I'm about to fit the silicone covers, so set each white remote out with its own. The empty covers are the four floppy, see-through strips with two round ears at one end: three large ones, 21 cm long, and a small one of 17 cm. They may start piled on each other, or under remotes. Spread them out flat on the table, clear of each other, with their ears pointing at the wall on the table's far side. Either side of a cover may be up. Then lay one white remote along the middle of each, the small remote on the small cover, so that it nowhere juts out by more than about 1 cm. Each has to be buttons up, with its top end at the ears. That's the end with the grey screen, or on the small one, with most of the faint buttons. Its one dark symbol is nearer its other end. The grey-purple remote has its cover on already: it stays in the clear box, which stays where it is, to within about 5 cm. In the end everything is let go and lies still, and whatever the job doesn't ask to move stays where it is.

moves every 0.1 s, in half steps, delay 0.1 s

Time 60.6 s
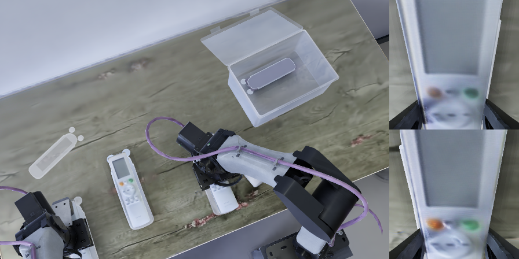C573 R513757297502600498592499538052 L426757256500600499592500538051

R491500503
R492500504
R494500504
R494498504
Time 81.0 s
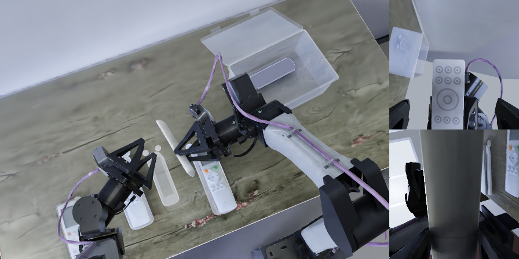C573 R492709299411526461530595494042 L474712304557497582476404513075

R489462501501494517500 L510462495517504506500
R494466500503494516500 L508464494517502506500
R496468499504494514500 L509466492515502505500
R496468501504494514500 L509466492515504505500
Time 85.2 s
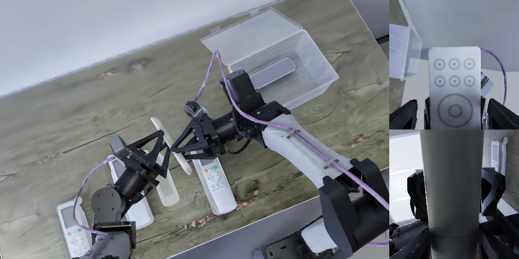C573 R490704299411518459523597494042 L484708309558492581479402506062

L501498498500500500495
L501498498500500500495
L501498498500500500490
L501498498500500500490
L501498498500500500490
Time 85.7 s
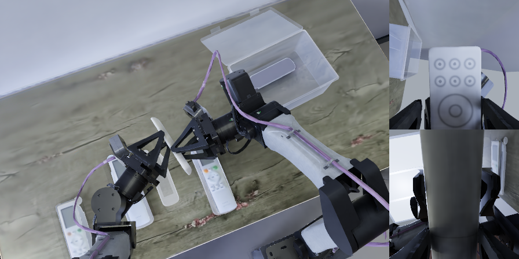C573 R490704299411518459523597494042 L484708309558492581479402506051

L501498498500500500490
L501500498500500500490
L501502498500502500490
L501502498500502500495
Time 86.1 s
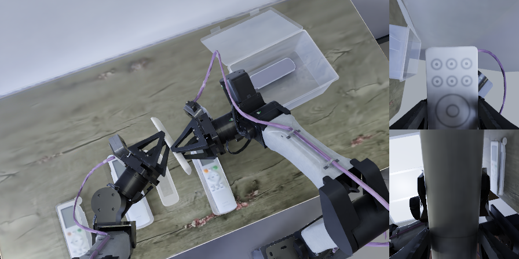C573 R490704299411519459523597494042 L484707309558492581479402505043

L501502498500502500495
L501502498500500500495
L501502498500500500505
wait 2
R501498498499500502523 L477506482
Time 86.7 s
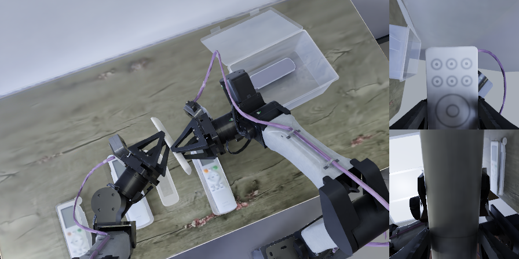C573 R490704299411519459523597494042 L484707309558492581479402505042

R501498498499500502523 L453512465
R501500498499500502513 L456510468
L473512479492496510500
L496520486485494520500
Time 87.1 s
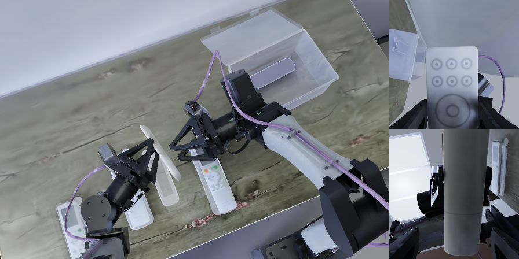C573 R490704299411518459522597494064 L477711306555495583479403508042

R523496514 L507536492475490530500
R546492528 L511556499467486535500
R559496539508504488500 L508574507459486541500
R565510532514506477500 L504572514458484545500
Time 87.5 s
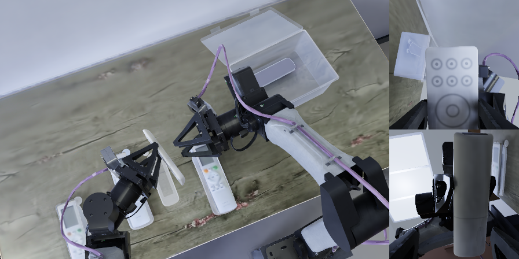C573 R494702303410518461521598496064 L480713303554509584492402515042

R566526511518506464500 L499562515461486548500
R563536506523508457500 L499558510463490549500
R563540508526508454500 L498558506462494551500
R563534513530508453500 L499554504464496551500
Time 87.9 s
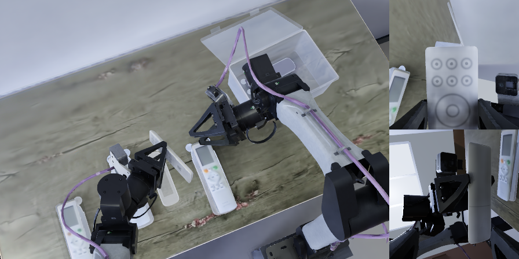C573 R502703307411532468532594505064 L482721306546534582512406532042

R564534517533508452500 L499550502466500552500
R565536521533508450500 L497550501466502552500
R566536522532508449500 L496554501465504554500
R566534522532508447500 L494554498465506554500
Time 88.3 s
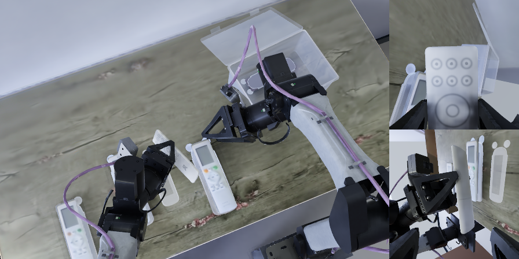C573 R510707309418553479550585517064 L485726307537555575534417544042

R568534525530508447500 L495550496467510554500
R570534525530508447500 L493546496468512553500
R573534526528508446500 L494544494468514553500
R575534527528508446500 L494542494468514553500
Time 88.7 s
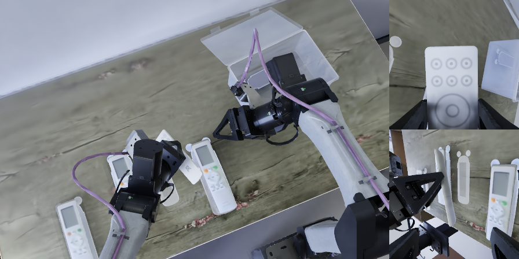C573 R518710312431572491568569527064 L487731309526572564556435551042

R575534527527508444500 L492542491470516553500
R578534526525508443500 L492540491470518553500
R578536524523508442500 L489538488470520553500
R579538522521506442500 L489536490470520551500
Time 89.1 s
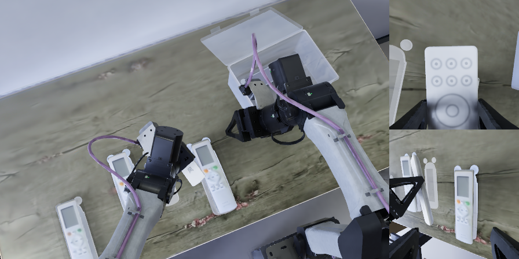C573 R526714315448585505582548532064 L489736310514584552574456551042

R579536522521506442500 L487532487471520549500
R571532521520504446500 L485530487472520547500
R559526518516502453500 L484524486476516541500
R551522517513502460500 L484520486479512533500
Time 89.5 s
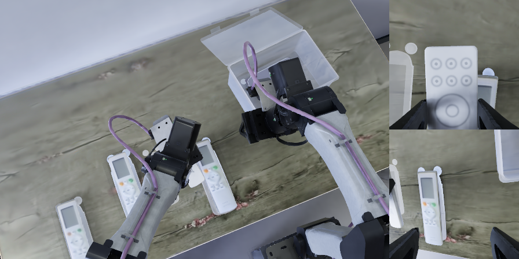C573 R535718317469594514591525533064 L491740311502591541586478545042

R546518515511502468500 L484518486482508528500
R540516511509502472500 L485516489486506523500
R537512510508500475500 L487514489487506521500
R535510509508500475500 L489512490487504519500
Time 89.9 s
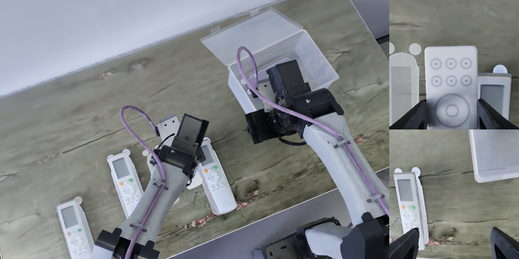C573 R540720319480596519594513532064 L491743310495593536591489541042

R533510509506500477500 L489512494487504519500
R533512509506500477500 L490512492487504519500
R527510507504500480500 L488510492491502516500
R522508503503500484500 L487506489491500514500
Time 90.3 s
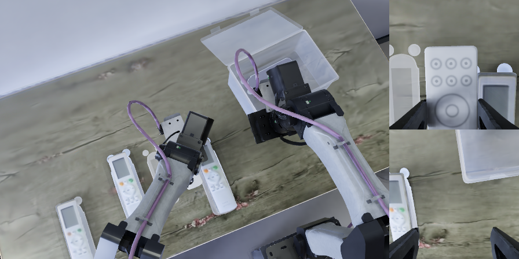C573 R542721320486597522594506533064 L491744311492594533592495538042

R518506502503500486500 L487504489492500510500
R516504501502500488500 L486502491494498511500
R515504501502500488500 L488504492495498509500
R515504501501500490500 L490502492496498507500
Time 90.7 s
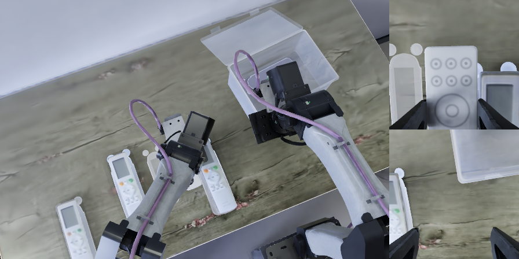C573 R543721321488597523595504532064 L491744310489594532593498537042

R511504499499500491500 L494502494496498505500
R508504501500500494500 L495500496
R504502499
hold
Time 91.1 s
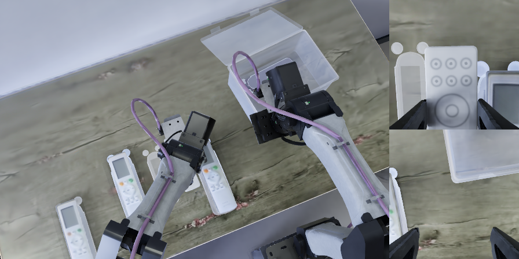C573 R545721321492597524595500532064 L490745310486594530593501538042

hold
hold
hold
L474506489
L449512477
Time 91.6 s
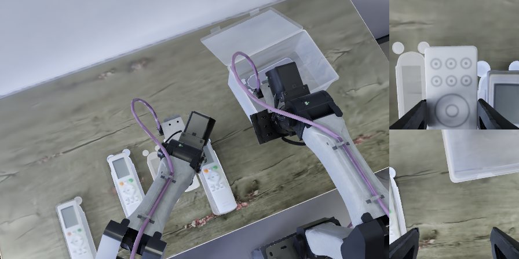C573 R545721321493597524595499532064 L489745309486594530593501538042

L433514467
L437512475
L460506493508504494500
L481510500511506493500
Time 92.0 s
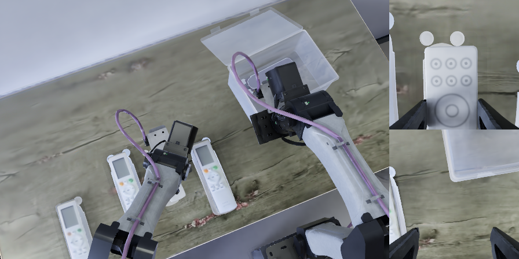C573 R545722321493597523595499532064 L479750303483595526592506540042

L487512500509506492500
L489506501509506492500
L494502506509504492500
L499502508509504492500
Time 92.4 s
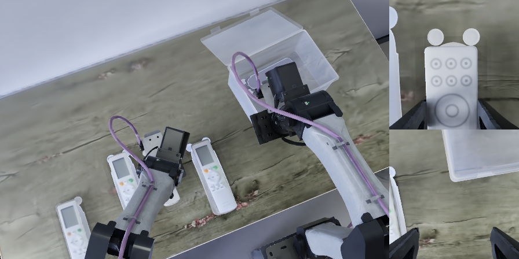C573 R545722321493597523595499532064 L477754302483595526592505539042

L504502508507504492500
L503508503504504493500
L502512501504502495500
L501514498502502494500
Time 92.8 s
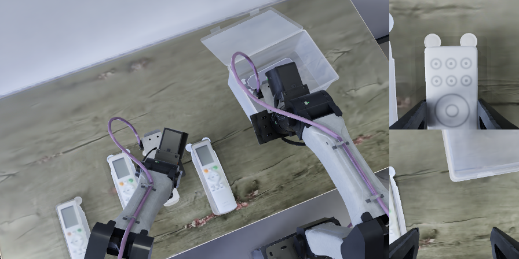C573 R545722321493597523595499532064 L477755303485594530593503538042

L499512497
L499510496
L499510496
L498510493
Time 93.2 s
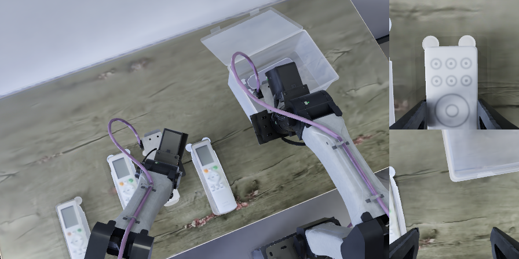C573 R545722321493597523595499532064 L477755304485594531593502538042

L498510493
L500508494
L501504498
hold
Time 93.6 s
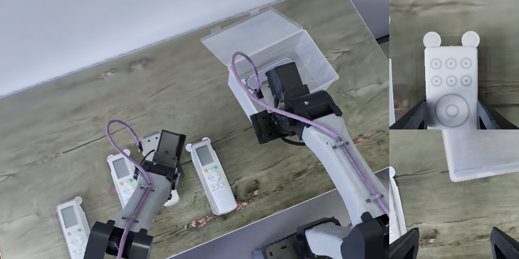C573 R545722321493597523595499532064 L476757303487594530593501537042

hold
hold
hold
L501474498500500500524
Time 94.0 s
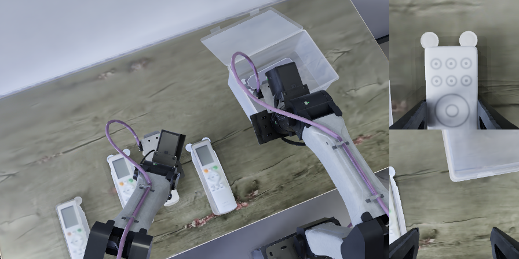C573 R545722321493597523595499532064 L477757303487594530593501537042

L501450498500500500524
L500410500500500500515
L502372507
L502390507
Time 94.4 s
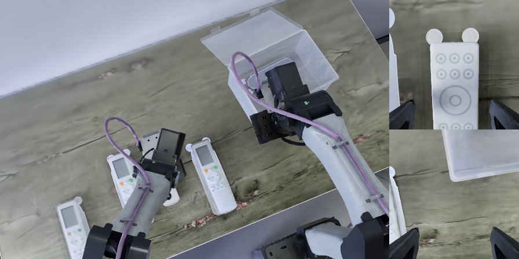C573 R545722321493597523595499532064 L477752303487595529593501537066

L497434495
L496478482495500503500
L495494484493500502500
L497490491
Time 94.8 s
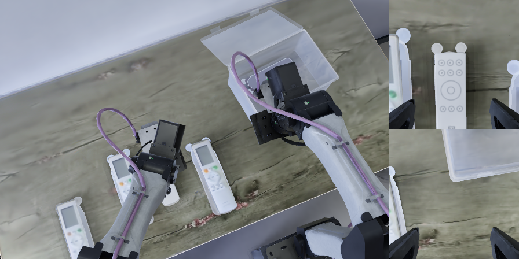C573 R545722321493597523595499532064 L477742304488594531593500537066

L497490495
L499488497
L499488502
L501486504
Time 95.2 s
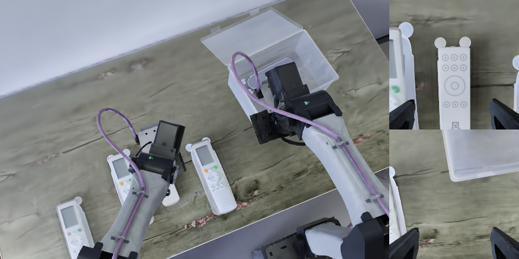C573 R545722321493597523595499532064 L476742302487595529593502537066

L502488507
L502490507
L501494504
L501498503
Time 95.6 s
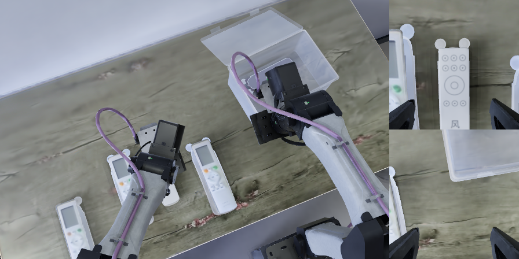C573 R545722321493597523595499532064 L476741303487595530593501537066

hold
hold
hold
hold
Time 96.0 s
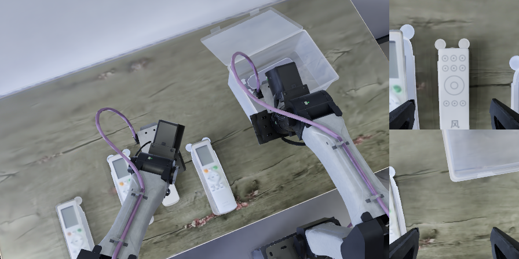C573 R545722321493597523595499532064 L476741303487595530593501537066

hold
hold
hold
hold
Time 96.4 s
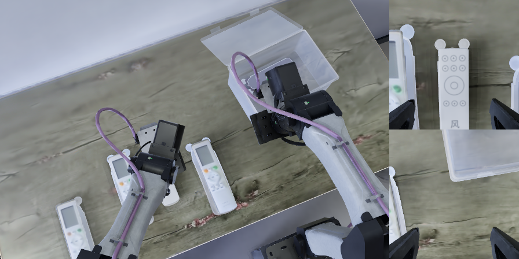C573 R545722321493597523595499532064 L476741303487595530593501537066

hold
hold
hold
hold
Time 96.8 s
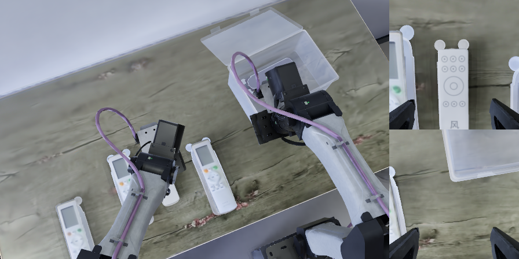C573 R545722321493597523595499532064 L476741303487595530593501537066

done
